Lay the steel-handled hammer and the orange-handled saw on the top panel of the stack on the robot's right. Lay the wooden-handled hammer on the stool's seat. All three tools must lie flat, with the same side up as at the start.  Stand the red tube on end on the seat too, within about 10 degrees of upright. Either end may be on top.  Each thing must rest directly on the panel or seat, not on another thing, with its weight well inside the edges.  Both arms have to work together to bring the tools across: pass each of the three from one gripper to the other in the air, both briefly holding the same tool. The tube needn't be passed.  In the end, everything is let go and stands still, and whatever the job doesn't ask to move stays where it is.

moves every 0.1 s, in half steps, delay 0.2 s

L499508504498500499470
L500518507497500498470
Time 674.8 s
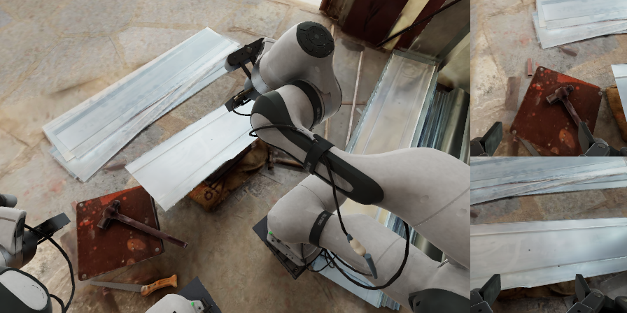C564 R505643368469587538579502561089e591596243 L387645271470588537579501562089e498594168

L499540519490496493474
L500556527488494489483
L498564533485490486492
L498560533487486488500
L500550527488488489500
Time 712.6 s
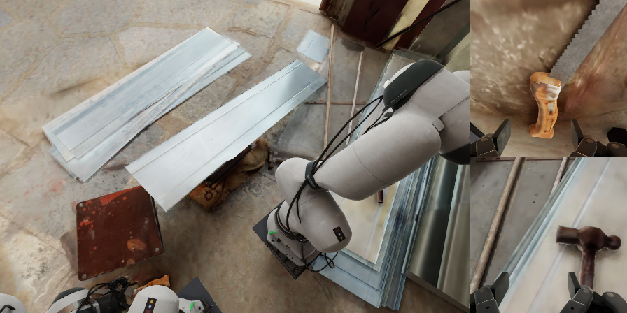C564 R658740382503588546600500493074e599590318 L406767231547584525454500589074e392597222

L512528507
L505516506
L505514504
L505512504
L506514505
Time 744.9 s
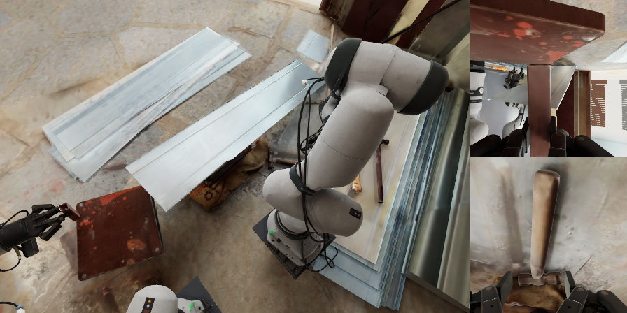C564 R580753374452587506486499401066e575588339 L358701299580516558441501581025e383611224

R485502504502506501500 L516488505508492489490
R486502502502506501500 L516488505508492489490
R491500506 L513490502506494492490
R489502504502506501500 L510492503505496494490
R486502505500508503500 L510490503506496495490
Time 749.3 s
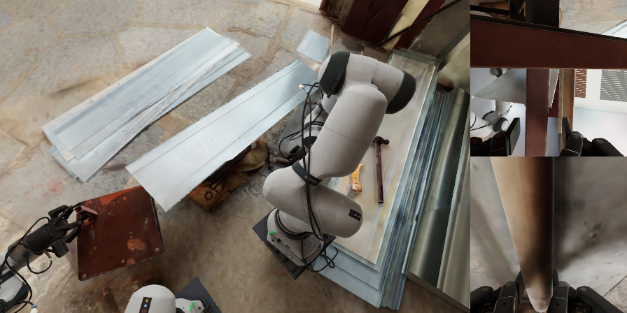C564 R565777378451586512476499403035e580608354 L364710301574500567433501574054e379619221

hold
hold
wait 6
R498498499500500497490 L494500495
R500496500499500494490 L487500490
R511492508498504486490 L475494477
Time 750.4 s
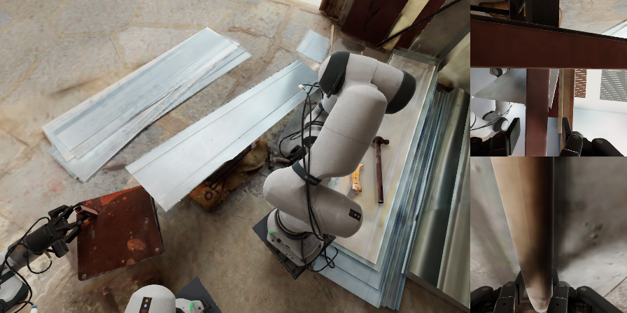C564 R566777378451587512476499403035e580608354 L364710301574500567433501574054e379619221

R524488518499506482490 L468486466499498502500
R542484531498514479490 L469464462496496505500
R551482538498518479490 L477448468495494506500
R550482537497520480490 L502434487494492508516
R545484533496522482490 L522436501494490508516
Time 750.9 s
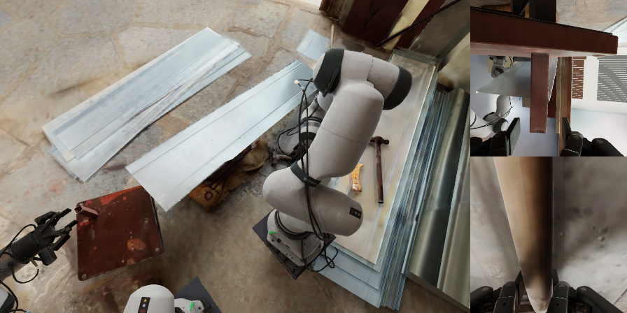C564 R572775383465593513469501405035e576605354 L357706294573502569431500573054e380616218

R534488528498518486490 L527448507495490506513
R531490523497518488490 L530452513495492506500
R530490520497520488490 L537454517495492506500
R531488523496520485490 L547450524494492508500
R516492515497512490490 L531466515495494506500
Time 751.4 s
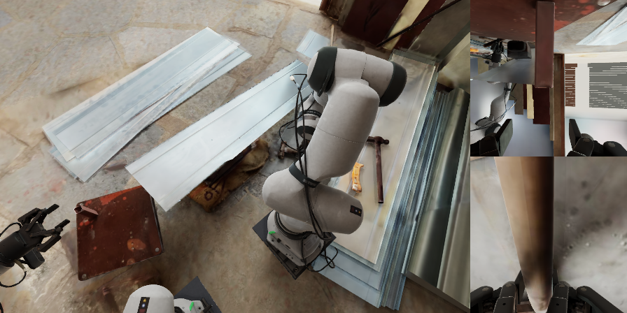C564 R582772390480597514453503412035e572604355 L361690295567509573426498568070e391598217

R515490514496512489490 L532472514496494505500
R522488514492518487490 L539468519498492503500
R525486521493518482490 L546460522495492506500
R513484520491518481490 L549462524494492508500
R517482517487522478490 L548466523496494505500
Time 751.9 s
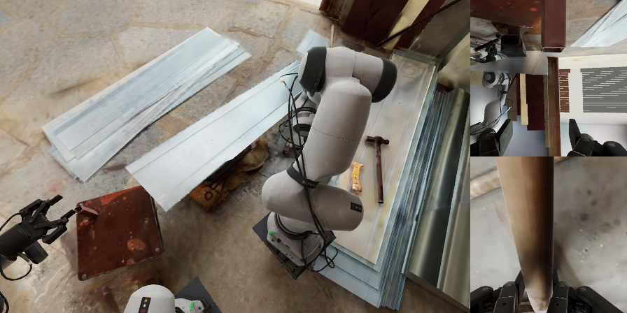C564 R588770395494599511440506420035e565604356 L370679300562515577423496564070e404584218

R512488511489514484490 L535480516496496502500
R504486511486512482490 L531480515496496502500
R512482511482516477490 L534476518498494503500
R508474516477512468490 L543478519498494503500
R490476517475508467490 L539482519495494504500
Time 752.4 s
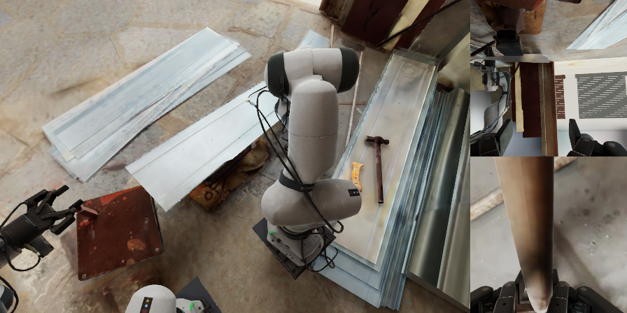C564 R591767398511599501430508429035e543606358 L380671305559519579421494560070e419575218

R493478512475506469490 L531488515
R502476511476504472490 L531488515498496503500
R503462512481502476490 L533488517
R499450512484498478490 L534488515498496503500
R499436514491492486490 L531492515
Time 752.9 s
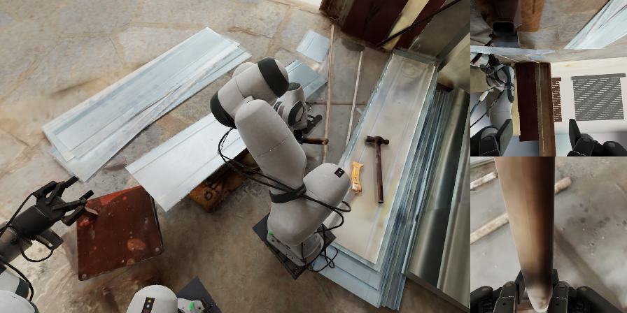C564 R589760402539590478430513430035e508618352 L390665311555522581419492557070e433570218

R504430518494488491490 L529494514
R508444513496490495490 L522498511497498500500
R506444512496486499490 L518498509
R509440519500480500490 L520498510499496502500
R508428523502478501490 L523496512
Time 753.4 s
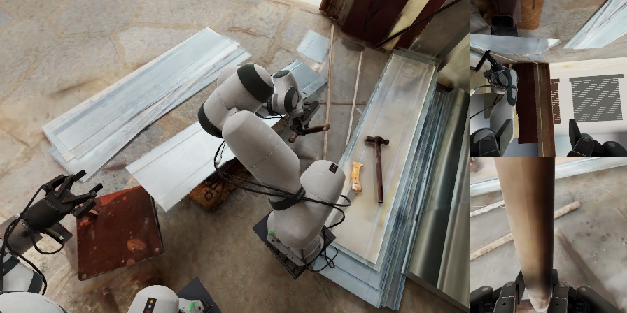C564 R589747406547585477437514423035e500617346 L396663314554523581418492557070e440569218

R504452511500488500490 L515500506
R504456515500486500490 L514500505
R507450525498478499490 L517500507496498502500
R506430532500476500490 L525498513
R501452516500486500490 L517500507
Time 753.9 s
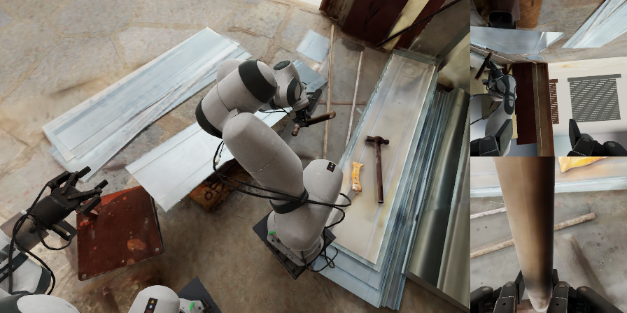C564 R590733412551585485451514414035e500609342 L400661316553523582417491556070e445568218

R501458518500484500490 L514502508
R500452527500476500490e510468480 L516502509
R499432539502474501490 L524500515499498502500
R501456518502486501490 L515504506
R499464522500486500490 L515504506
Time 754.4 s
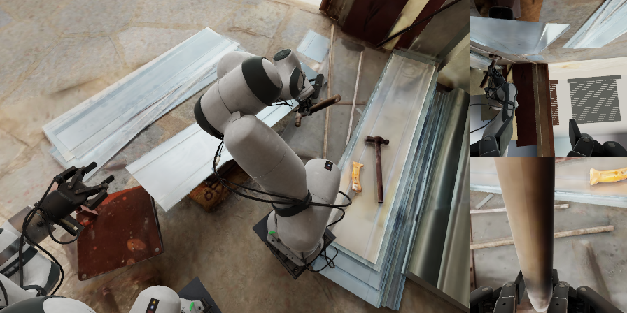C564 R589720419553585495469514406035e502602336 L405660320552524582417491555070e450567218

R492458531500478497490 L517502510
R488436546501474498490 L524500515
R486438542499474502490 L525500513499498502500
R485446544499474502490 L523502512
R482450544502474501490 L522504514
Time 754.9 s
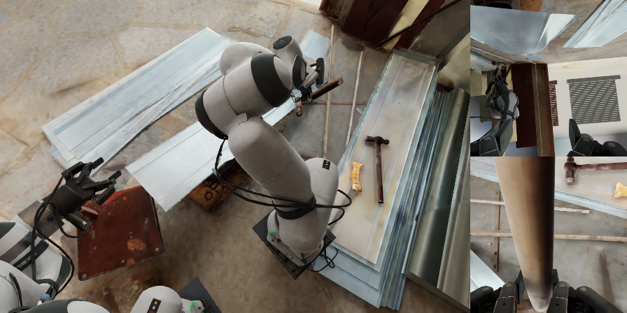C564 R587707428553585505487514402035e504595332 L409659323551524582417490555070e454567217

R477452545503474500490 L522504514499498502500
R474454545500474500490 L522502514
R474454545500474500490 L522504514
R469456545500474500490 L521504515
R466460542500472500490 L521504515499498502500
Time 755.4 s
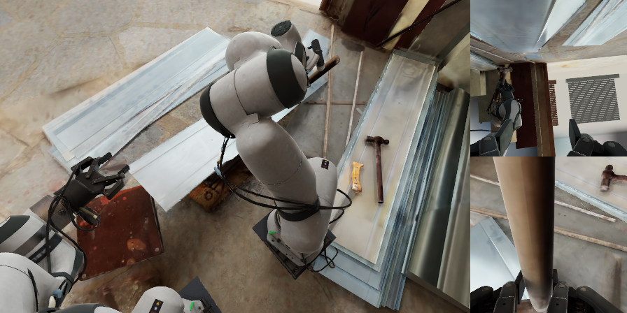C564 R581695440550585518511514402035e509589328 L415658327551524583417489554070e458567217

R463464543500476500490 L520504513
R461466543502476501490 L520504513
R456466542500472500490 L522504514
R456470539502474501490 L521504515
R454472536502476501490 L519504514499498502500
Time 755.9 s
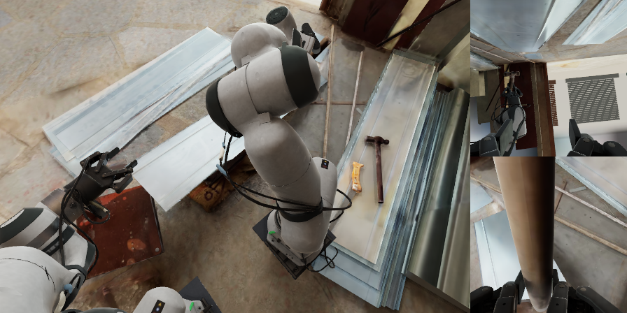C564 R571686450544585529534514407035e513585326 L420658331550524583416489554070e461568216

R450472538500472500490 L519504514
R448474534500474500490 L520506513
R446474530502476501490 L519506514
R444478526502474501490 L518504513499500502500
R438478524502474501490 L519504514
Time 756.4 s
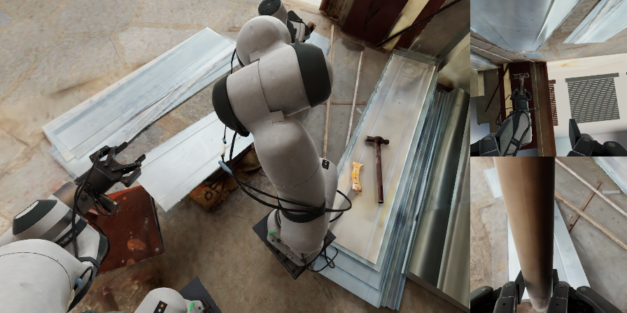C564 R556679459535585539557513419035e517582324 L426657336550524583416488553070e463568216

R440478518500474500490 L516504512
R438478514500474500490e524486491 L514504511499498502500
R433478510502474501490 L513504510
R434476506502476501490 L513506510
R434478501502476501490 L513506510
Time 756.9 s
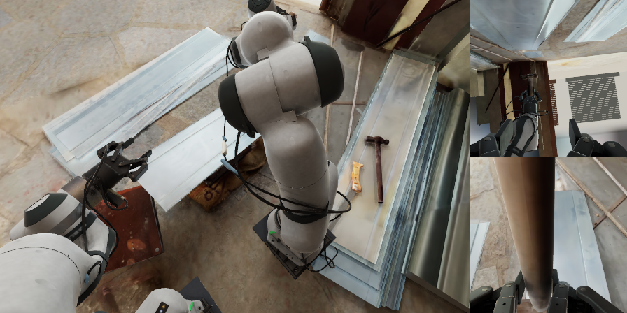C564 R538675463525585546575513435035e521580322 L430657339550523584416487553070e464568216

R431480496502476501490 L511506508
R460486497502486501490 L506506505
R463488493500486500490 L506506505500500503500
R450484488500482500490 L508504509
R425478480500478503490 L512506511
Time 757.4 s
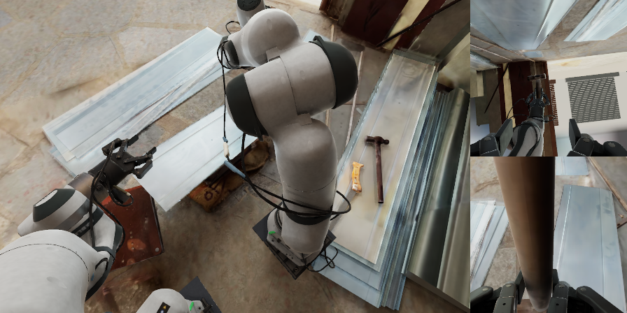C564 R525672462517585549584513448035e524577319 L433657341550524584416487553070e465568216

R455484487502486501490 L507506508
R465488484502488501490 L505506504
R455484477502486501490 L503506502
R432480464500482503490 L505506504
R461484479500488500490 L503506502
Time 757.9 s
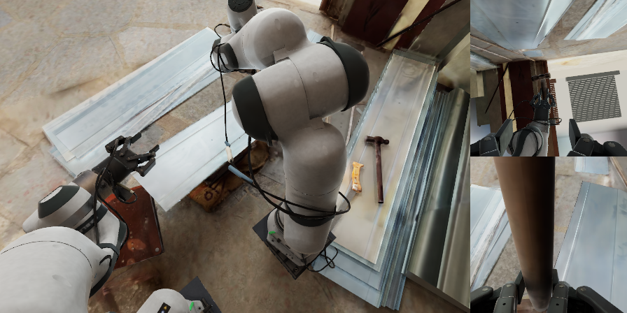C564 R511669457510585551591513461035e527575316 L435657343550523584417486553070e465568216

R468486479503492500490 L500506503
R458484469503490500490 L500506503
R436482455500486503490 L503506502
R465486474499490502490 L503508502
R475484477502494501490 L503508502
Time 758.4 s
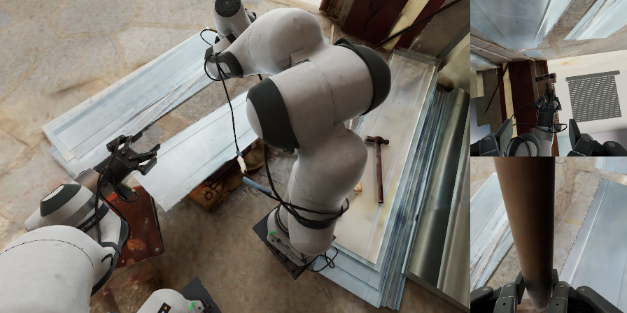C564 R497667448503585552595514472035e533572311 L436657344550523584417486553070e465568216

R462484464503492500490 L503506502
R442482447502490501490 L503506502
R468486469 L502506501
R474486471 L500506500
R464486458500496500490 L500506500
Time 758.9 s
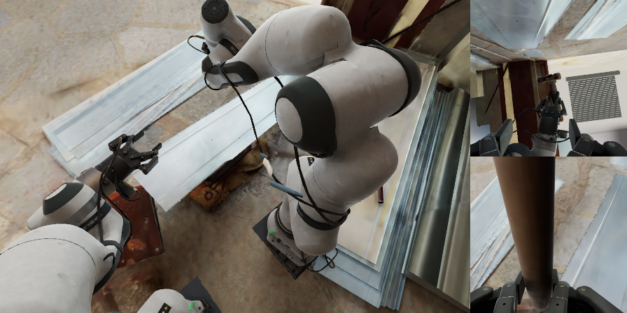C564 R487664439499585552597514479035e543569309 L437657345550523584417486553070e465568216

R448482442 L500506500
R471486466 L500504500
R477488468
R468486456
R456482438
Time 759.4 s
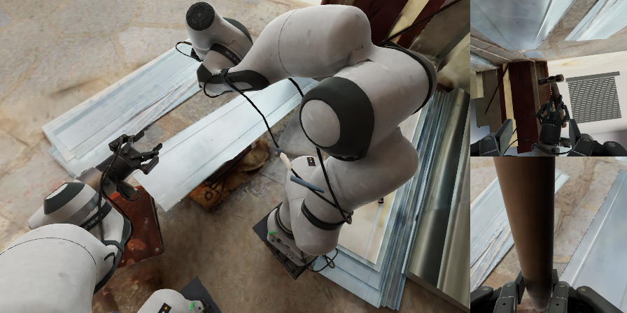C564 R478662428499585552597513481035e551569307 L437657345549524584417486553070e465568216

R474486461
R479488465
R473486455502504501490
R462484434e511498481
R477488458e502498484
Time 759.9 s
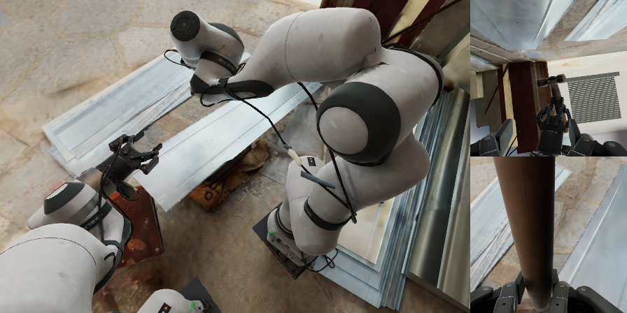C564 R470660416499585552597514480035e555569306 L437657345549524584417486553070e465568216

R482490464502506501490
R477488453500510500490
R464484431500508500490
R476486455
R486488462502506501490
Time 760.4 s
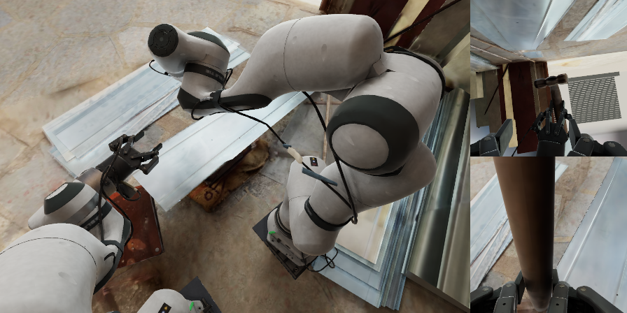C564 R463659402502585552596513474035e556568303 L437657345549524584417486553070e465568216

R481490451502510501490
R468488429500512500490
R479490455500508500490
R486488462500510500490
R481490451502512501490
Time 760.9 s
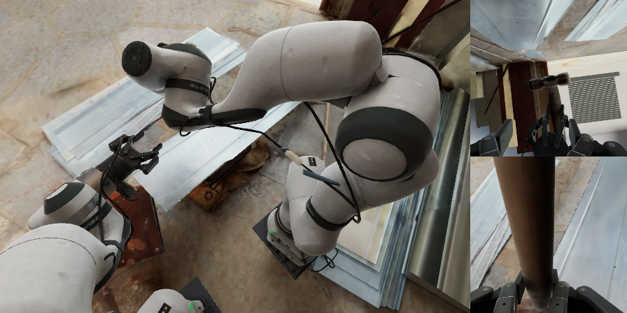C564 R456657387506585552593513466035e556568301 L437657345549524584417486553070e465568216

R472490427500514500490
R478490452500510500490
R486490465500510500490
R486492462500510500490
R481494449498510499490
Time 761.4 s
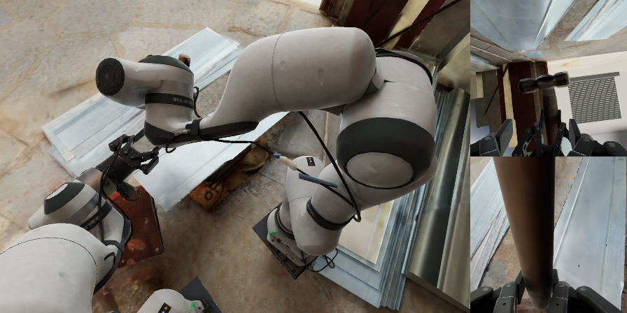C564 R452656375511585551589514456035e553568299 L437657345549524584417486553070e465568216

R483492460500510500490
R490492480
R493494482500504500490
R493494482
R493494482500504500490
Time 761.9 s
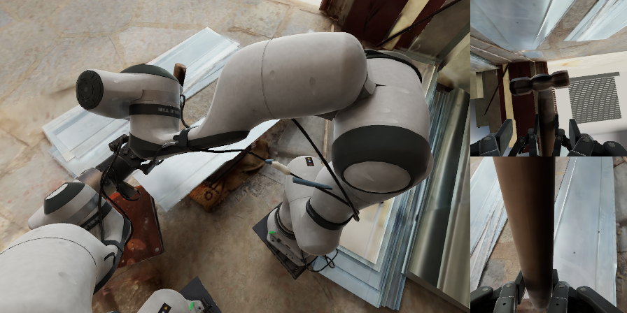C564 R449656365515585550585514450035e551567298 L437657345549524584417486553070e465568216

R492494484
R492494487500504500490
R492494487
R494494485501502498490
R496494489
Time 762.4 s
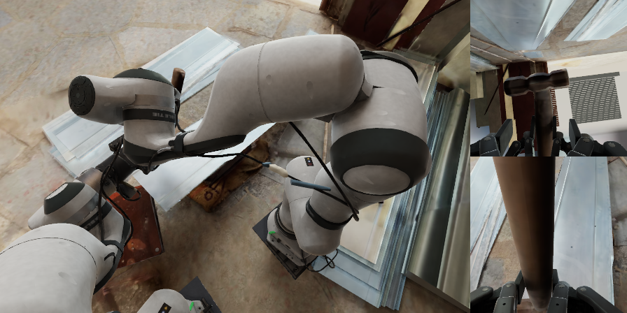C564 R448656362517585550584514447035e550567298 L437657345549524584417486553070e465568216

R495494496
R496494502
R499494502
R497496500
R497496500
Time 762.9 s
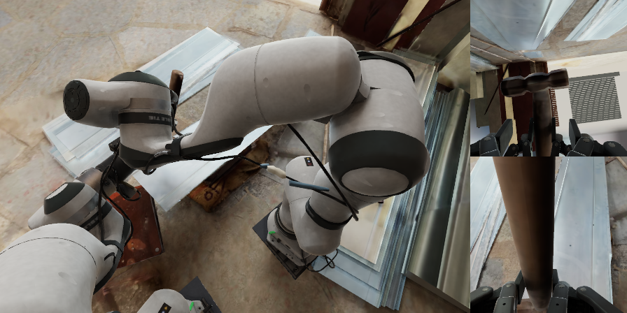C564 R447656360518585550583514447035e549567297 L437657345549524584417486553070e465568216

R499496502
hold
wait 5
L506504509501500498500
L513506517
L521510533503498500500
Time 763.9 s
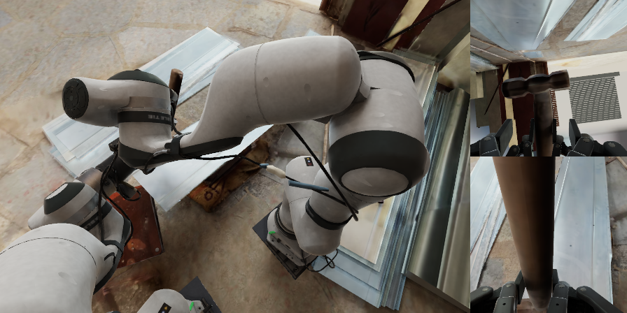C564 R447655360518585550584514447035e549567297 L437658345550524583417486553070e464568217

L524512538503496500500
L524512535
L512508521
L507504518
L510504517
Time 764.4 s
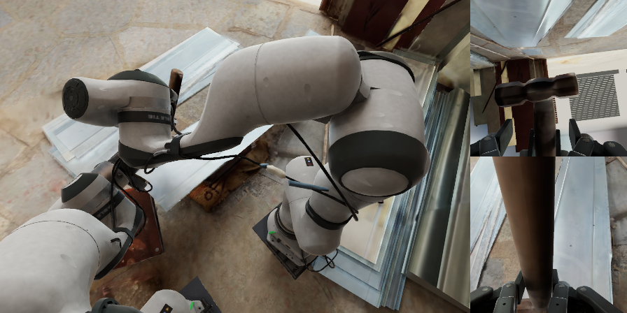C564 R447655360518585550584514447035e549567297 L442660353549522584416487553070e460568220

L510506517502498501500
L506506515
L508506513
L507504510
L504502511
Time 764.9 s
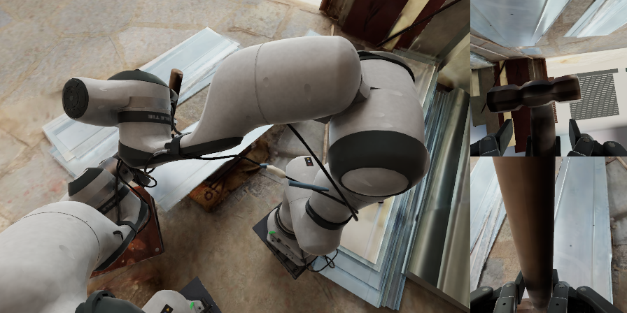C564 R447655360518585550584514447035e549567297 L444661356549521585416486552070e457568222

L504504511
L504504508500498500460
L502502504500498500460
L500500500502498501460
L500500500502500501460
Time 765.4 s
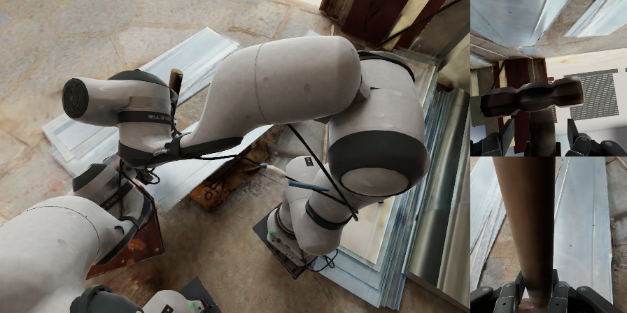C564 R447655360518585550584514447035e549567297 L445662358549521585416486552061e456568224

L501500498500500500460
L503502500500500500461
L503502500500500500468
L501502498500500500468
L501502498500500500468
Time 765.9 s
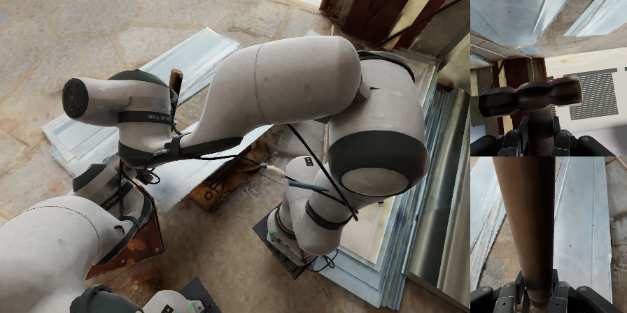C564 R447655360518585550584514447035e549567297 L445661358548521585415486552032e456568224

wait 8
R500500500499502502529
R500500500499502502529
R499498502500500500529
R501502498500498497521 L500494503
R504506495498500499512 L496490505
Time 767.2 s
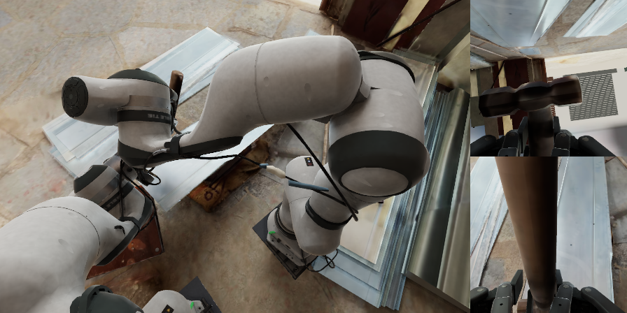C564 R447654361517585550583515447051e549567297 L446663357548521585416486552032e456568224

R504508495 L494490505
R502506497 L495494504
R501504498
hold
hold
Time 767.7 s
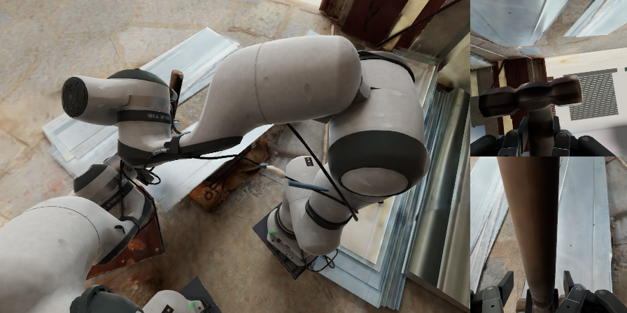C564 R447655360518585550583514446064e549567297 L445662358548521585415486552032e456568224

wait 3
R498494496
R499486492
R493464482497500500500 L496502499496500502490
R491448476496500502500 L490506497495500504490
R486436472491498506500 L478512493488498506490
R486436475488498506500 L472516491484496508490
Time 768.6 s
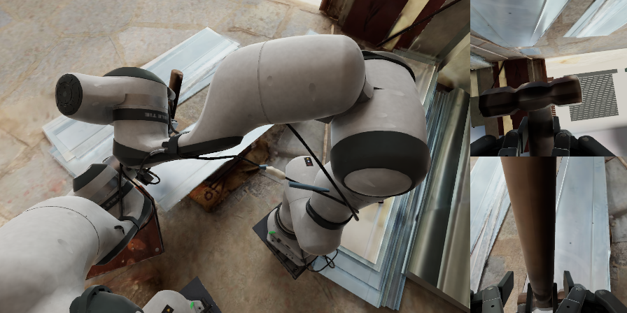C564 R446651358516586548583514446064e549567297 L445662358548522585416486552032e456568223

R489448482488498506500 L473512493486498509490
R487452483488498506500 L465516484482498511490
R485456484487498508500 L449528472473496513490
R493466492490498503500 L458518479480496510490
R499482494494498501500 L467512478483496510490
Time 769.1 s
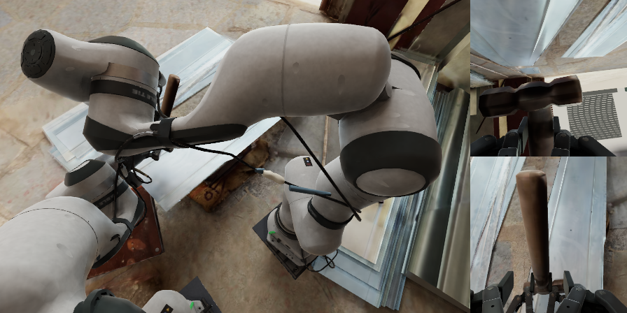C564 R441637352509591540583515446064e552567297 L436667355544539581415487552032e458568222

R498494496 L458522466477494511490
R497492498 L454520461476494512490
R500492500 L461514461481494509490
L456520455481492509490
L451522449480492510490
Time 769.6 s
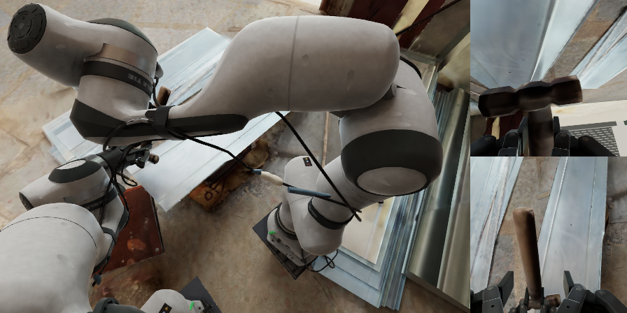C564 R440632351508593536583514447064e552567298 L425672347536557574414489550032e461568220

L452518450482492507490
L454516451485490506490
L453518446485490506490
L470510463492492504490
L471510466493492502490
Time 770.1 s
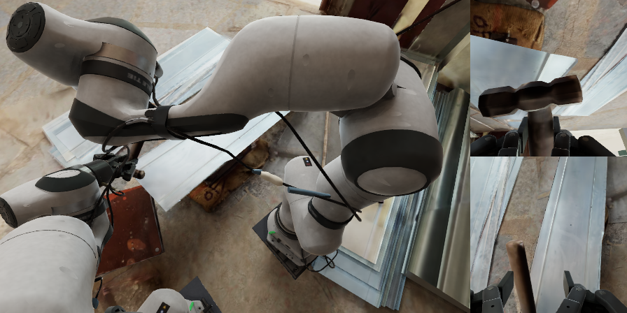C564 R441632351508593536583514447064e552567298 L413677334526570566411491544032e465568217

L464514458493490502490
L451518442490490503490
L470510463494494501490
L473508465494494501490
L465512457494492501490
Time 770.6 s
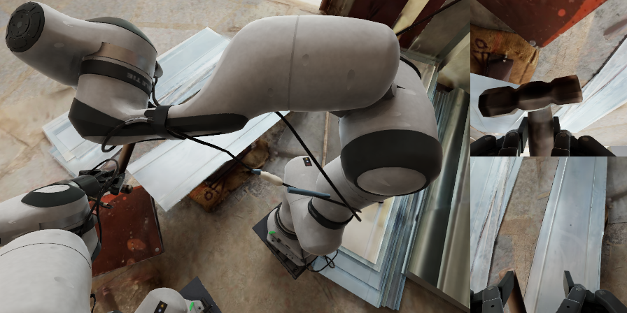C564 R440632351508593536583514447064e552567298 L403681322519575563407493537032e467568216

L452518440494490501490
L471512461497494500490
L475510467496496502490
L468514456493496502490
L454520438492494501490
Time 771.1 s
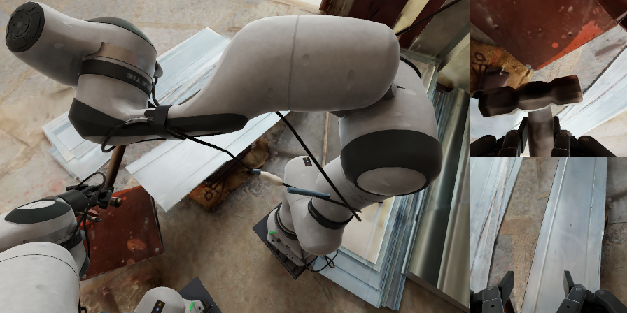C564 R440632351508593536583514447064e552567298 L395684312515578561405495531032e467568216

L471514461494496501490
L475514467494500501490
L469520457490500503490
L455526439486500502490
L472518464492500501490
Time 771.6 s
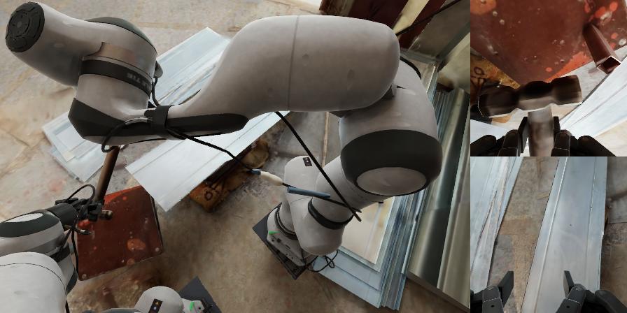C564 R440632351508593536583514447064e552567298 L385689299512583555404496527032e464568216

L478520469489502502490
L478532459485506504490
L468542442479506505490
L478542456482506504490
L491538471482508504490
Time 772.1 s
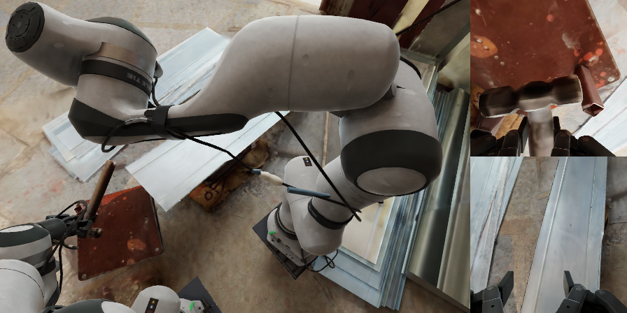C564 R440632351508593536583514447064e552567298 L379696288512588545405498530032e459568218

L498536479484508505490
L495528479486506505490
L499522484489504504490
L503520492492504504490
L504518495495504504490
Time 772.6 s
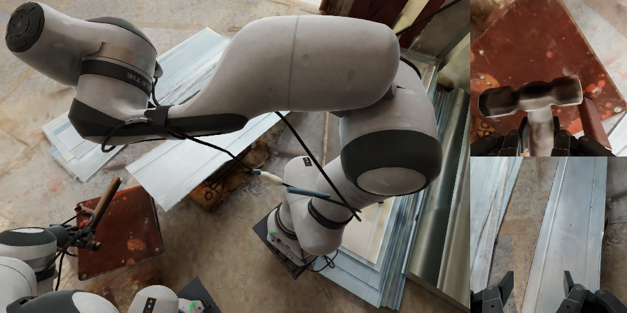C564 R440632351508593536583514447064e552567298 L377705280511594532406499535032e453568219

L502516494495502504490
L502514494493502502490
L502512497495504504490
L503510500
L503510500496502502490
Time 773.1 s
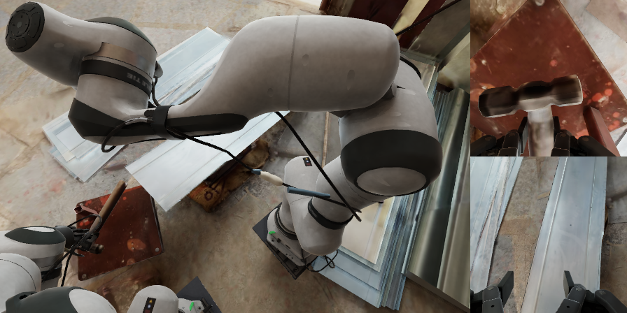C564 R440632351508593536583514447064e552567298 L379709278510596526407500537032e451568220

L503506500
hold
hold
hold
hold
